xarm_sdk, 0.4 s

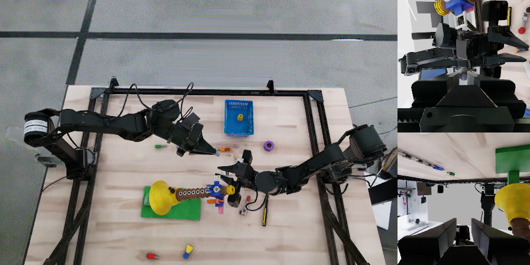R -18 -44 117, 33 91 -26, -94 35 0, 20. L 8 -10 241, -34 -90 -27, 11 24 -96, 11. Camera -296 25 1045, 42 0 -91, 1 -100 0
right.set_servo_cartesian([-18.5, -43.6, 117.3, 179.4, 75.0, -110.9])
right.set_gripper_position(218)
left.set_servo_cartesian([7.7, -10.2, 241.1, -105.5, 0.9, 159.2])
left.set_gripper_position(120)

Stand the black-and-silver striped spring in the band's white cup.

right.set_servo_cartesian([-18.5, -43.5, 117.4, 179.6, 75.0, -110.6])
right.set_gripper_position(216)
left.set_servo_cartesian([2.0, -9.4, 267.9, -107.2, 3.3, 158.8])
left.set_gripper_position(0)
